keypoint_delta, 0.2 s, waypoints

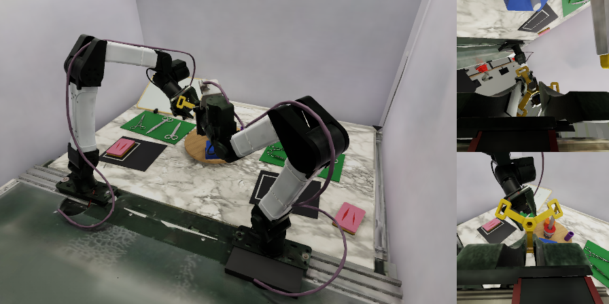R -84 455 801, -34 2 94, 94 1 34, 14. L -107 461 848, 67 53 -52, 73 -38 57, 43. Camera 673, 0 59 80, 100 0 0

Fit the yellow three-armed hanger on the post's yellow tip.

R500500500513500505487499495 L502500501499501499506500505
